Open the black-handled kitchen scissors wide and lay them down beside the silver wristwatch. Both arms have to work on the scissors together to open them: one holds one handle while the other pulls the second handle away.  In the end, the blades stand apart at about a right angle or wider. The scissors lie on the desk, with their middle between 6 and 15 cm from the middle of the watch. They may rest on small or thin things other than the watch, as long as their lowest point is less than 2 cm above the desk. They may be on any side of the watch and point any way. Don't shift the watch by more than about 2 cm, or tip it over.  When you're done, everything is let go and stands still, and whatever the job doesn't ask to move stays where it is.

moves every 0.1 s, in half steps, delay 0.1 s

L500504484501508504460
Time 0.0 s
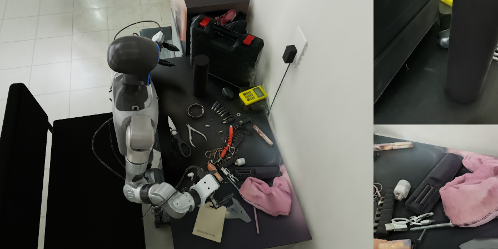C558 R530722332581532549550505413083e461729328 L492724467596520481481495402082e433734440

L500510467502516508460
L503518437505530513460
L504522419508540516478e463476501
L505530396511550520491e458470504
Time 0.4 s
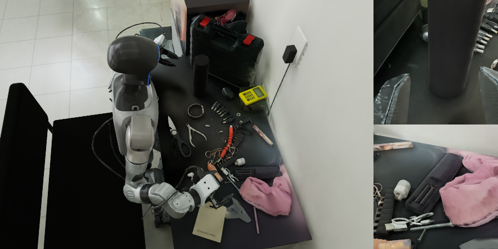C558 R530722332581532549550505413083e461729328 L493727461592526471471494404034e431733440

L509530378511556518500
L513530369512558514500
L511534370514556515500
L511536371514554515500e502478541
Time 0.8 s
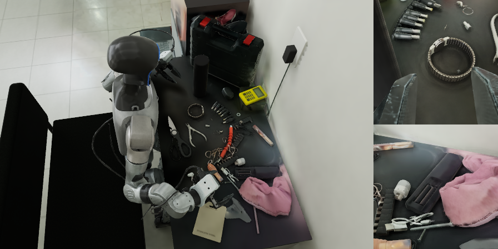C558 R530722332581532549550505413083e461729328 L494731443577536448446495416029e426730441

L511538371514552513500e512462571
L513538369509550510500
L513534363504548507500
L515530360499546504500
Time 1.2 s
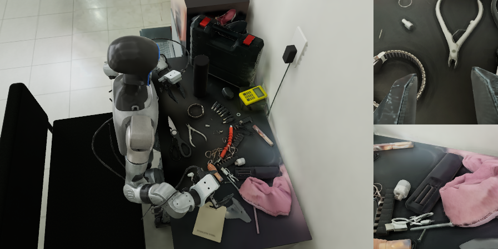C558 R530722332581532549550505413083e461729328 L497740420551551431420499440029e432723455

L509532362498542507500
L506540369500538510500
L503550380505536513500
L507552403509530510500
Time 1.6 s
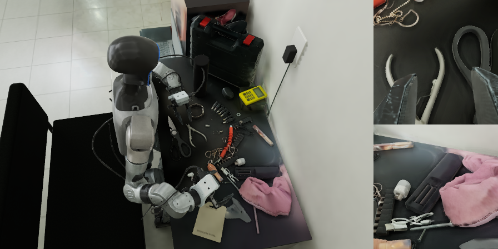C558 R530722332581532549550505413083e461729328 L502743396532550419407499463029e455726461

L507546422508524506500
L508532449505516503500
L509520463504510499500
L510506481501506498500
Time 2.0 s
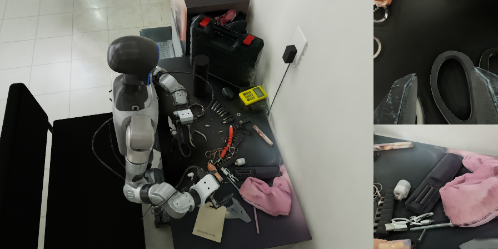C558 R530722332581532549550505413083e461729328 L502749383518553417403495476029e469731454

L508498492
L508494498
L508492498
L508492498
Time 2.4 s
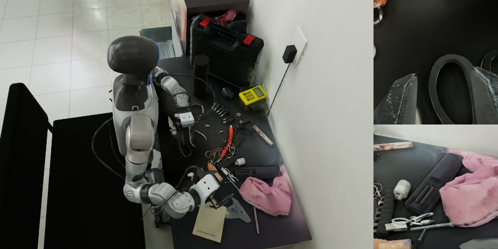C558 R530722332581532549550505413083e461729328 L503751381516554417403495478029e471731452

L508492498
L506494499
L504494499
L502496500
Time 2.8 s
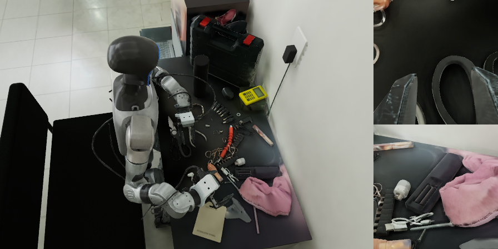C558 R530722332581532549550505413083e461729328 L503751381516554417402496478029e471731452

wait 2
L503504495
L504510493
L507524486
L506534482500498500500
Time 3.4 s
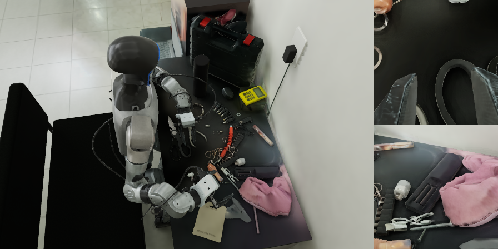C558 R530722332581532549550505413083e461729328 L504751380517553417402497478029e471732452

L505542480
L504546483
L501544489
L499540494
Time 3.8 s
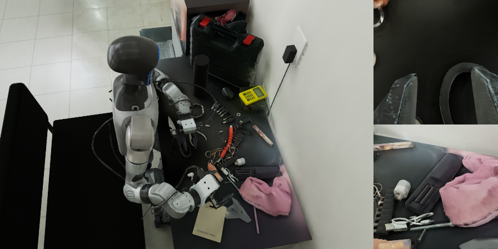C558 R530722332581532549550505413083e461729328 L506758377518553417403497477029e471733449

L497530497
L495522497
L495516497
L493512498
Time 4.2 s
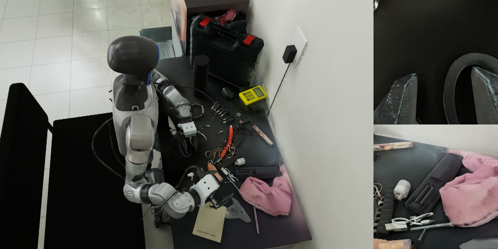C558 R530722332581532549550505413083e461729328 L506762377518553417403498477029e470734449

L493508498500500502471
L493506498500500502471
L495506497500500502485
L493504498500500502490
